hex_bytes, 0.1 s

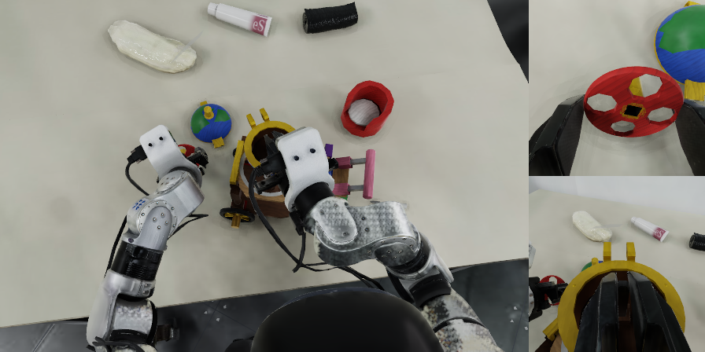R 11 479 246, -43 26 87, 90 -1 45, 8. L -148 645 293, -17 72 67, 88 -21 44, 60. Camera 686, 0 93 37, 100 0 0

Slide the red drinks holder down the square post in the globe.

7D67FA80D800800800FFF7E67FA79A74187E869C31
